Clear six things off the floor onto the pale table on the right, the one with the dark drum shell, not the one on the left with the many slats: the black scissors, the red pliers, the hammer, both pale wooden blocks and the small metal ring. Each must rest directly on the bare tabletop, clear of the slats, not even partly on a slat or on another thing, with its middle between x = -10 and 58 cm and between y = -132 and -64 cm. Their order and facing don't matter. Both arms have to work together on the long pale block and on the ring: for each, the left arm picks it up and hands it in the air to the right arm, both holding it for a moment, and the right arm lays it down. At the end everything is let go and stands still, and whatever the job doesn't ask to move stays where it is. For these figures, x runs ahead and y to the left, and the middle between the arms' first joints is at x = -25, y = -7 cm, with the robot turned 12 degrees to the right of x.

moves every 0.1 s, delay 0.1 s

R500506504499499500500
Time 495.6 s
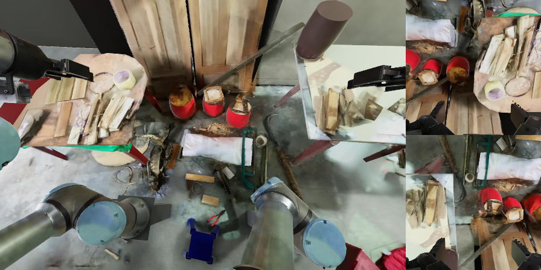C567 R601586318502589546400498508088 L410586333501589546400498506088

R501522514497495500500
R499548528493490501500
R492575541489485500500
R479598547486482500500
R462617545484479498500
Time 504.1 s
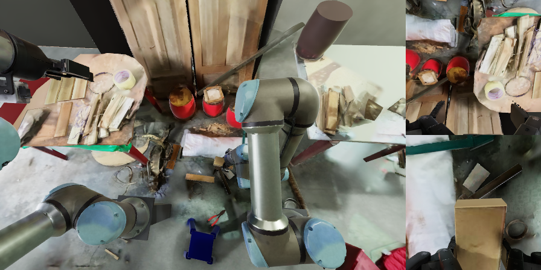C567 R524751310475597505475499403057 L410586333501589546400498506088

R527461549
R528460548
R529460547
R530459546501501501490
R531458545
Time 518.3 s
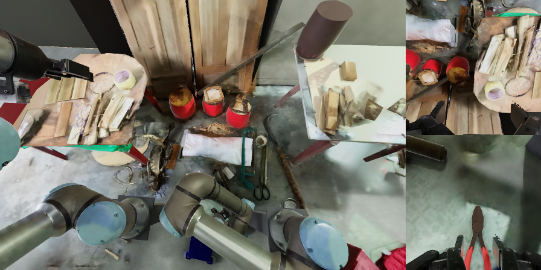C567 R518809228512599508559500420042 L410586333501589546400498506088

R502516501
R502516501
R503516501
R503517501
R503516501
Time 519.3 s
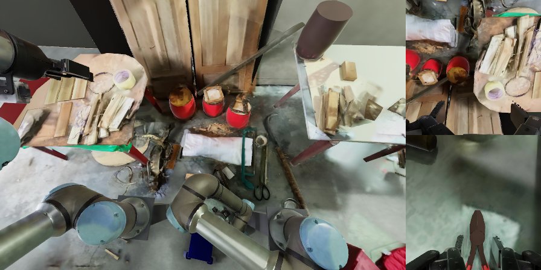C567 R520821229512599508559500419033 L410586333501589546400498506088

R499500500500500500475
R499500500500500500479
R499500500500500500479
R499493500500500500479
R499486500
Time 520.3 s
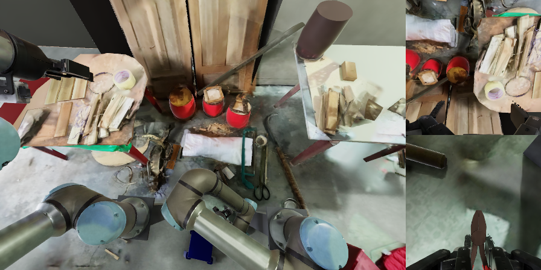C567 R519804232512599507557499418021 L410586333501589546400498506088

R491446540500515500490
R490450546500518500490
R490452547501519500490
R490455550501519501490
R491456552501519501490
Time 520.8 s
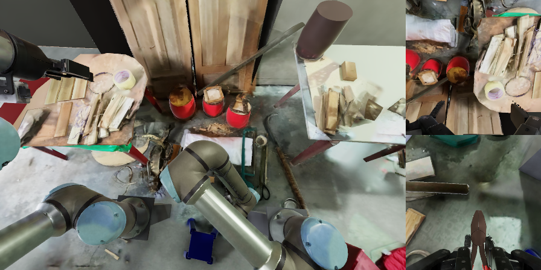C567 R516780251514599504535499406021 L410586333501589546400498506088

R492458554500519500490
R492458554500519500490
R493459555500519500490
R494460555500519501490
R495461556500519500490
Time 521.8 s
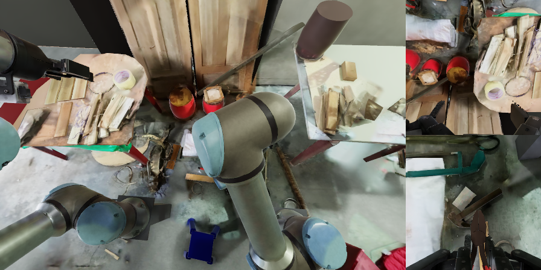C567 R511744300514599496475499403021 L410586333501589546400498506088

R501460557500519500490
R501460557501519500490
R504460557501519501490
R505460556501520501490
R507459555500520500490
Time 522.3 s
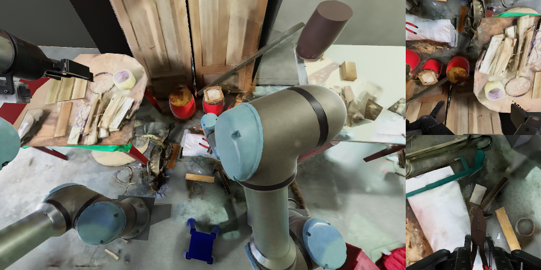C567 R513727325512599492447499415021 L410586333501589546400498506088

R508459555500519500490
R510458555500519500490
R512458554501519500490
R513459550501518500490
R513461546501517500490
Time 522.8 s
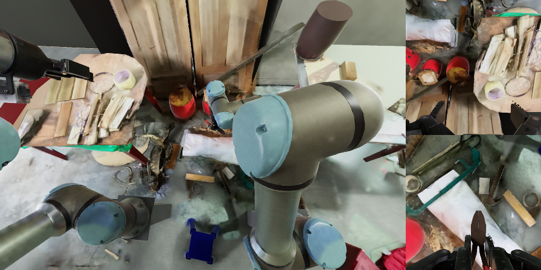C567 R517711347509599488426499433021 L410586333501589546400498506088

R512467537500514500490
R510473530500511500490
R506484516500506500490
R502492508
R500497501
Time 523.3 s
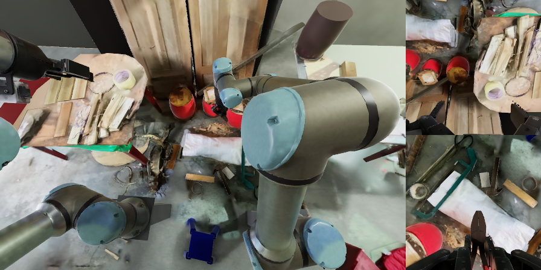C567 R522698363507599487413499450021 L410586333501589546400498506088

R499498501
R499498501
R499498501
R500498501
R500498501
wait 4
R505498507
R521495526500504500490
R546491551500509500490
R575488572500514500490
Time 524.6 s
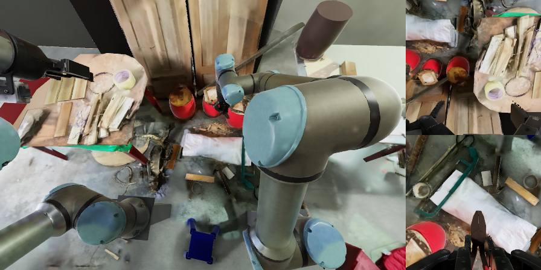C567 R524696366507599487413499451021 L410586333501589546400498506088

R602483583500517500490
R626480585500520500490
R587487552500514500490
R597487544500514500490
R617484539499515500490
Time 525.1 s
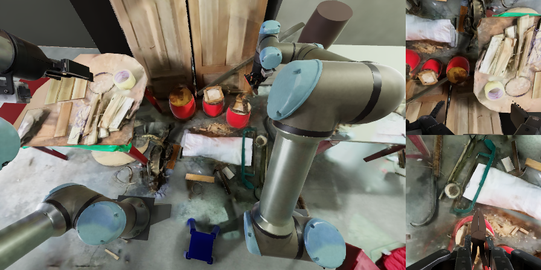C567 R570688400503599486403499476021 L410586333501589546400498506088

R605484536500514500490
R601487521500513500490
R606486512500514500490
R635481512500517500490
R603487500499513500490
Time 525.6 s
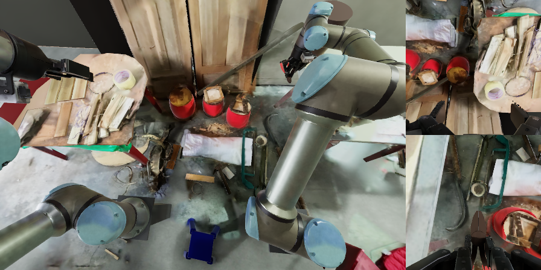C567 R621679413500599486400500499021 L410586333501589546400498506088

R564493497499507500490
R528498497500503500490
R507502499
R500503500
hold
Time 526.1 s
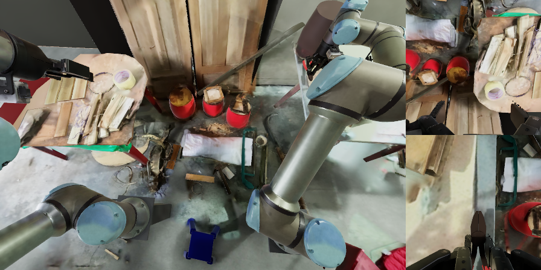C567 R644677412498599486400499508021 L410586333501589546400498506088

hold
R500506500
R500512500
R500518499
R500520499
R500514499
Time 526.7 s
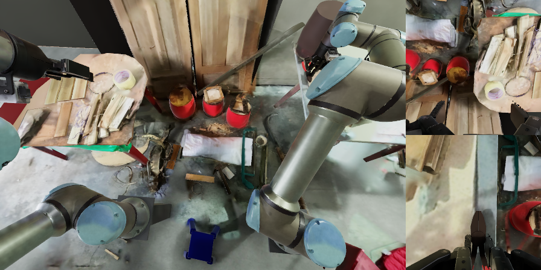C567 R644679413499599486400500508021 L410586333501589546400498506088

R500509499
R500507499
R500506499499500500519
R500505499499500500519
R500502499499500500519
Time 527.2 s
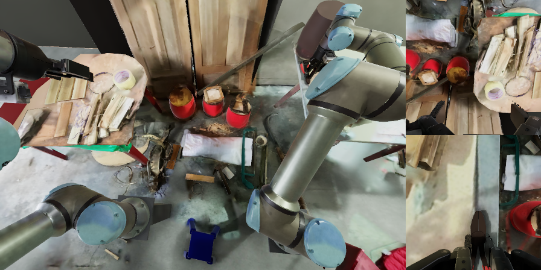C567 R644683413498599486400500508021 L410586333501589546400498506088

R499502500500500500512
R499495500
R499489500
R498471499
R496459499
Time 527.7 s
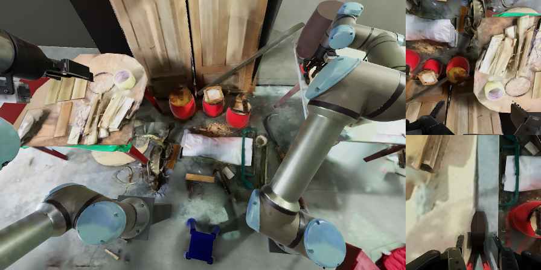C567 R644681412499599486400500508040 L410586333501589546400498506088

R488448495508503500500
R480445492515506499500
R470447487520508498500
R466451485520508497500
R459458482520508496500
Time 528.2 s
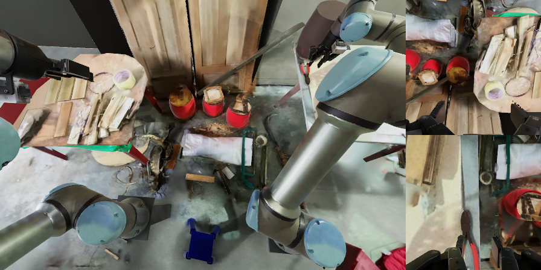C567 R636658409500600504401499515040 L410586333501589546400498506088

R456460481520508496500
R457466481519507496500
R459468481518507496500
R466475484514506496500
R472479486511505497500
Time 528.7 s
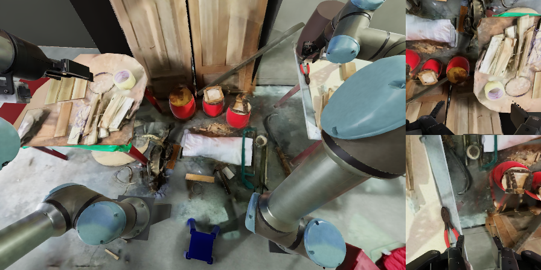C567 R618641401509594534404499527040 L410586333501589546400498506088

R485490493506502498500
R494496496
hold
R500502499
hold
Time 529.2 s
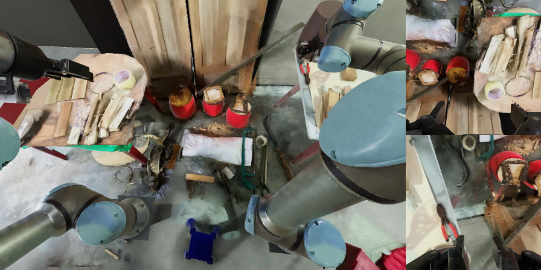C567 R612636399512591540404500530040 L410586333501589546400498506088

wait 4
R497508502499500500500
R488527506498498501500
R473555512497495501500
R457584515495492501500
R441609512493490501500
R428631503492488502500
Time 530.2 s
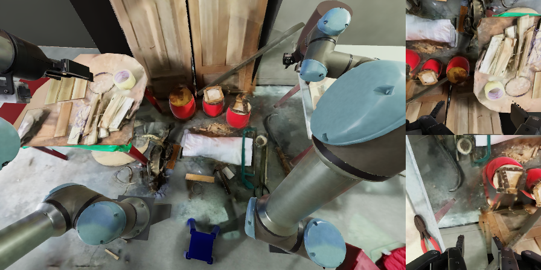C567 R602659403509593537403500523040 L410586333501589546400498506088

R450589498495491501500
R443598488494490501500
R430616473493489500500
R438603474494490501500
R438603459494490500500
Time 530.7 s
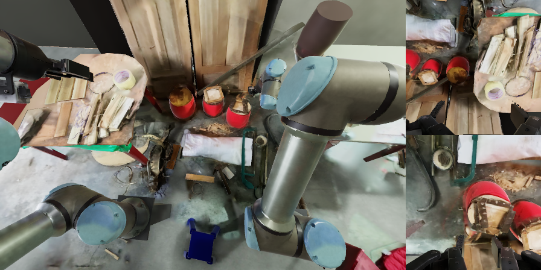C567 R575705400502596528400500508040 L410586333501589546400498506088

R431615439492488500500
R438602443492489500500
R445593432493489500500
R444597414493488499500
R451586422494490499500
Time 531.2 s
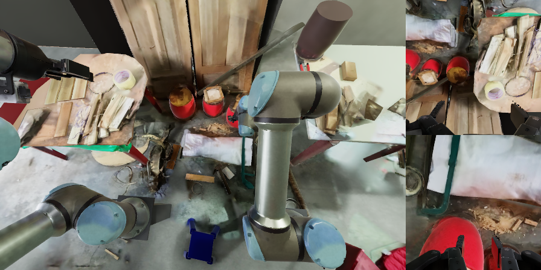C567 R546754373498599517401500490040 L410586333501589546400498506088

R462574418494490499500
R467571407494489499500
R471562416494490499500
R481549423495492499500
R486544421495492499500
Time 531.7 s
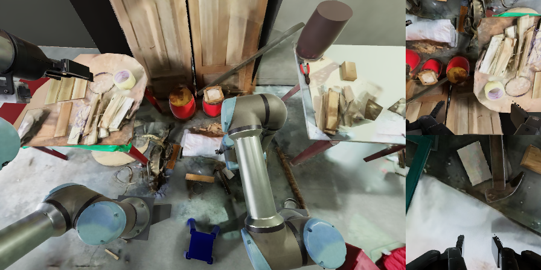C567 R529788335498600507403500474040 L410586333501589546400498506088

R485551401493490498500
R493534426495492498500
R497520454497495499500
R499508480
R499502495
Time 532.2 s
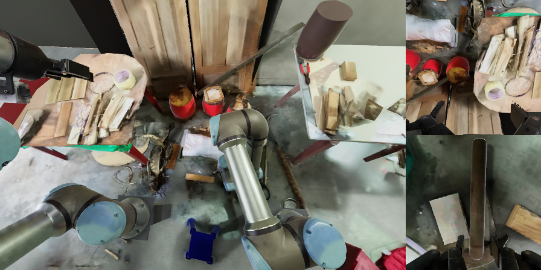C567 R524804302500600499407499463040 L410586333501589546400498506088

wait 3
R499501500501500499500
R499502501
R500503501501501498500
R500503501501501498500
R500503499501500497500
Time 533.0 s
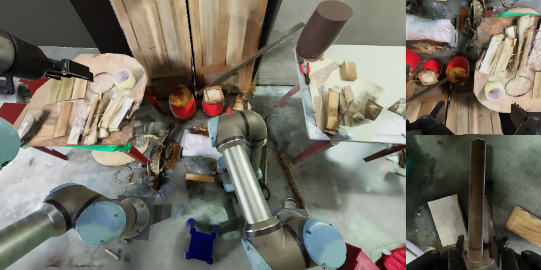C567 R524805302501600500407501463040 L410586333501589546400498506088

R500503499
R500503500501500498500
R500503500501501498500
R500503500501501497500
R500503500
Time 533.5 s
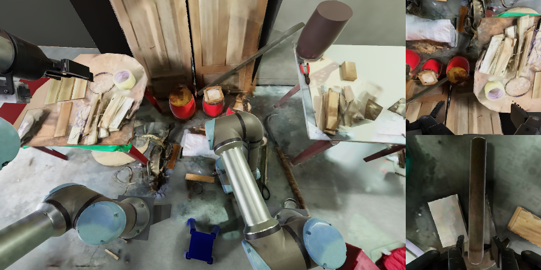C567 R524806302505600502407505464040 L410586333501589546400498506088

R500503500501500497500
R500503500
R500503500501500497500
R501503500
R500503500501500497500
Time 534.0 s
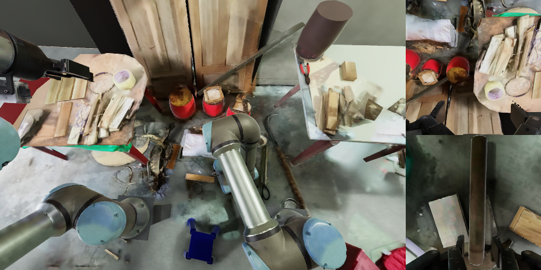C567 R524807302508600503407509464040 L410586333501589546400498506088

R500503499
R500503500
R501503500500501499500
R500503500501501498500
R500503500501500497500
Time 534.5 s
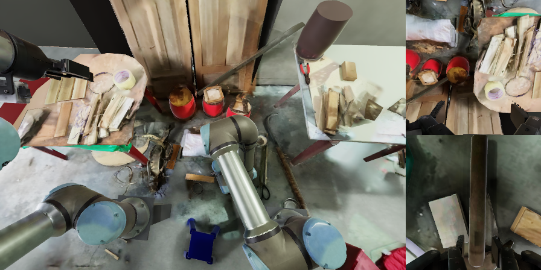C567 R524808302511599504407512464040 L410586333501589546400498506088

R500503499
R500503500500500498500
R500503499501501498500
R500503500501501497500
R500503500
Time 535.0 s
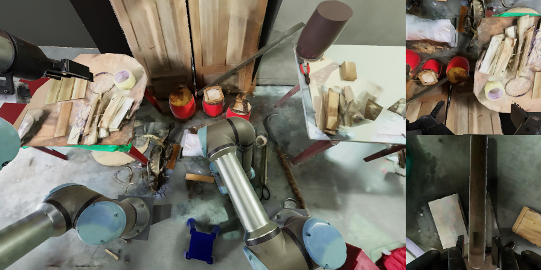C567 R523810302514599505408515465040 L410586333501589546400498506088

R500503500501500497500
R500503500
R500503500501500497500
R500503500
R500503500501500497500
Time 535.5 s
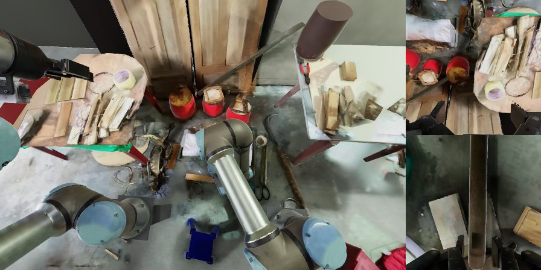C567 R523811302518598507408519465040 L410586333501589546400498506088

R501503500
R500502500
R501502499
R501503500
R501503500
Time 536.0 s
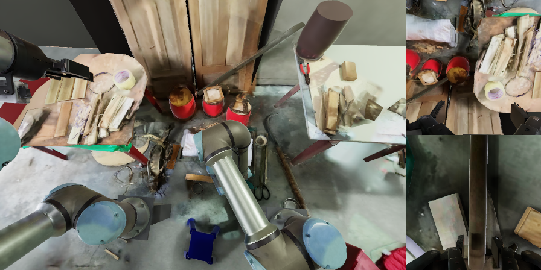C567 R523812302520598507409521465040 L410586333501589546400498506088

R501503501
R501503500
R501503500
R501503500
R501503500
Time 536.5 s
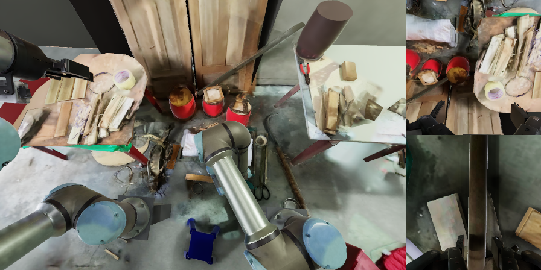C567 R523813302520598507409521465040 L410586333501589546400498506088

R501503501
R501503501
R501503501
R502503500
R502503500
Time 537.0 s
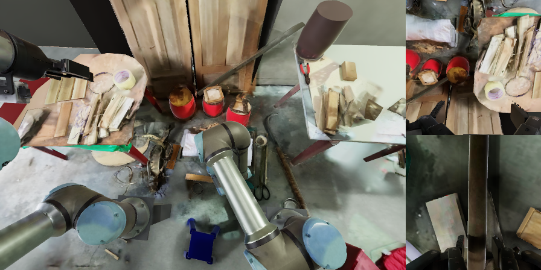C567 R524814302520598507409521465040 L410586333501589546400498506088

R502503500
R501503501
R501503501
R501503501
R501503500
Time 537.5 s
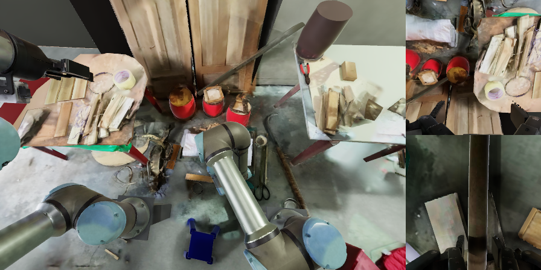C567 R524815303520598507409521465040 L410586333501589546400498506088

R501503500
R501503500
R501503500
R501503501
R502503500
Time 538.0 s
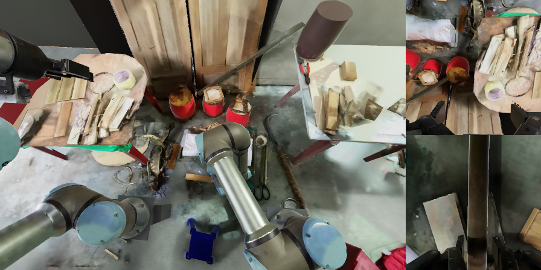C567 R524817303520598507409521465040 L410586333501589546400498506088

R502503500
R502503500
R501503501
R501502501
R501502500
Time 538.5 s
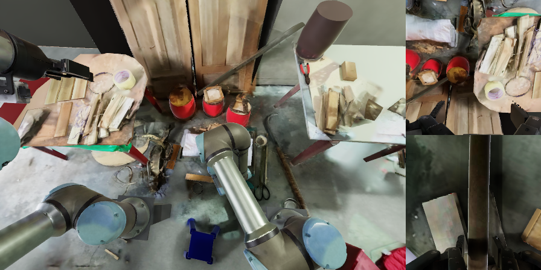C567 R525818303520598507409521465040 L410586333501589546400498506088

R501502500
R501502500
R501502501
R501502500
R501502500
